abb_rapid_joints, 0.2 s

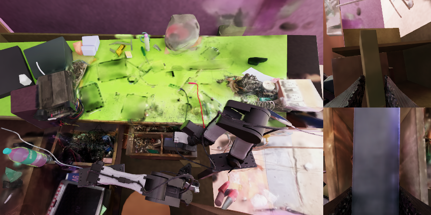R joints 52 102 17 15 -10 -24, 127 -104 -88, 8 37 -92, 98 -20 1, 49. L joints -108 163 64 59 -63 53, 15 -121 -158, 74 -60 -31, -24 20 -95, 28. Camera -111 24 839, 46 -3 -89, -10 -99 -2
T_ROB_R: MoveAbsJ [52.4,101.6,17.2,15.2,-10.3,-24.4], vmax, fine, tool0;
T_ROB_R: g_MoveTo 48.8;
T_ROB_L: MoveAbsJ [-108.4,163.2,63.7,58.8,-63.3,52.8], vmax, fine, tool0;
T_ROB_L: g_MoveTo 28.3;

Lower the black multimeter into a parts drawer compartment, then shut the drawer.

T_ROB_R: MoveAbsJ [51.8,106.9,16.8,21.8,-12.7,-26.2], vmax, fine, tool0;
T_ROB_R: g_MoveTo 7.7;
T_ROB_L: MoveAbsJ [-108.4,163.5,63.7,59.1,-63.8,52.7], vmax, fine, tool0;
T_ROB_L: g_MoveTo 0.0;
